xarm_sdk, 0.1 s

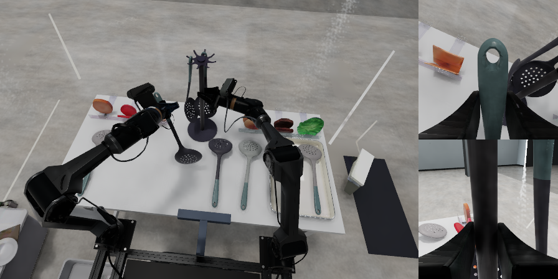R 505 41 258, 29 96 -2, 96 -29 1, 19. L 372 166 301, 79 4 -62, 29 -91 31, 22. Camera -133 -40 913, 54 4 -84, 11 -99 3
right.set_servo_cartesian([504.6, 40.8, 258.1, 160.5, -88.8, 92.4])
right.set_gripper_position(160)
left.set_servo_cartesian([371.9, 165.7, 301.4, 153.3, -46.5, 37.6])
left.set_gripper_position(188)

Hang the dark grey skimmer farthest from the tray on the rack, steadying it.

right.set_servo_cartesian([504.4, 40.8, 258.1, 157.8, -88.8, 95.2])
right.set_gripper_position(0)
left.set_servo_cartesian([379.2, 112.5, 358.5, 162.0, -62.0, 18.8])
left.set_gripper_position(0)
